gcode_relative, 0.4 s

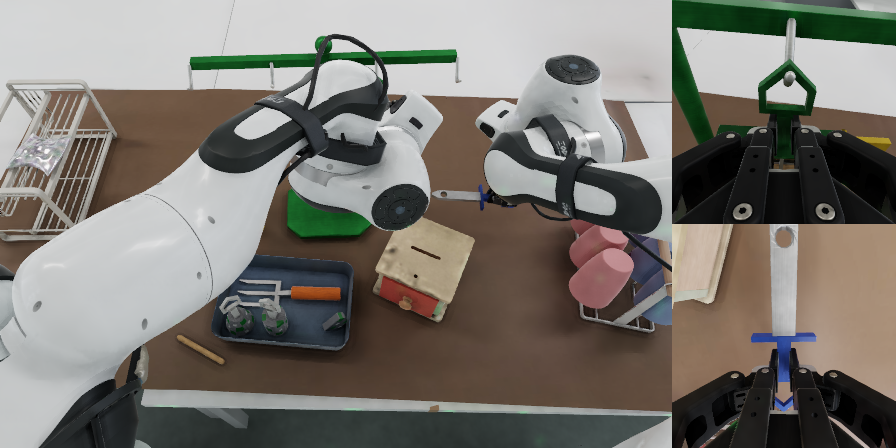R 513 -302 121, 9 0 -100, 99 -5 9, 12. L 596 -52 287, 92 4 -38, 8 -99 8, 13. Camera -14 -2 856, 52 2 -85, 3 -100 0

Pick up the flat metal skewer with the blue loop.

T1 G91 G1 X0.0 Y0.0 Z0.0 A0.0 B0.0 C0.0 S0.0
T2 G91 G1 X0.3 Y1.0 Z0.5 A0.3 B-0.3 C-0.1 S36.1
